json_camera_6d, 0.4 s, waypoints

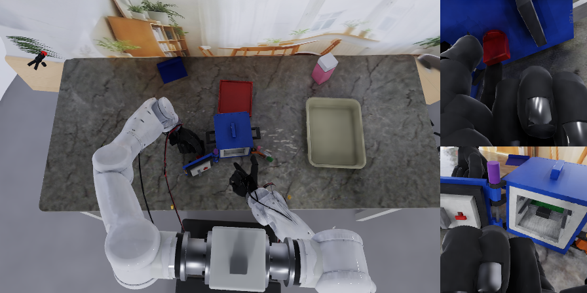R 69 58 1216, -9 -94 32, 56 -32 -77, 77, tips -42 -90 217, -27 -191 212, -25 -123 111, 3 -113 108, 6 -116 93. L -70 29 1275, 84 50 -19, 3 30 95, 16, tips 21 142 194, 29 163 184, -4 137 98, 19 125 96, 23 129 78. Camera 1277, 0 -34 -94
{"right": {"position": [0.069, 0.058, 1.216], "rotation": [-0.826, -0.115, -0.551, 0.557, -0.315, -0.768], "gripper": 0.077, "thumb": [-0.042, -0.090, 0.217], "index": [-0.027, -0.191, 0.212], "middle": [-0.025, -0.123, 0.111], "ring": [0.003, -0.113, 0.108], "little": [0.006, -0.116, 0.093]}, "left": {"position": [-0.070, 0.029, 1.275], "rotation": [-0.536, 0.811, -0.236, 0.032, 0.299, 0.954], "gripper": 0.016, "thumb": [0.021, 0.142, 0.194], "index": [0.029, 0.163, 0.184], "middle": [-0.004, 0.137, 0.098], "ring": [0.019, 0.125, 0.096], "little": [0.023, 0.129, 0.078]}}

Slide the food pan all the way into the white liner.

{"right": {"position": [0.069, 0.058, 1.216], "rotation": [-0.826, -0.115, -0.552, 0.557, -0.314, -0.769], "gripper": 0.080, "thumb": [-0.042, -0.091, 0.217], "index": [-0.027, -0.191, 0.212], "middle": [-0.025, -0.123, 0.111], "ring": [0.003, -0.113, 0.108], "little": [0.006, -0.116, 0.093]}, "left": {"position": [-0.083, 0.024, 1.276], "rotation": [-0.432, 0.882, -0.187, 0.022, 0.217, 0.976], "gripper": 0.019, "thumb": [0.021, 0.142, 0.194], "index": [0.029, 0.163, 0.184], "middle": [-0.004, 0.137, 0.098], "ring": [0.019, 0.125, 0.096], "little": [0.023, 0.129, 0.078]}}
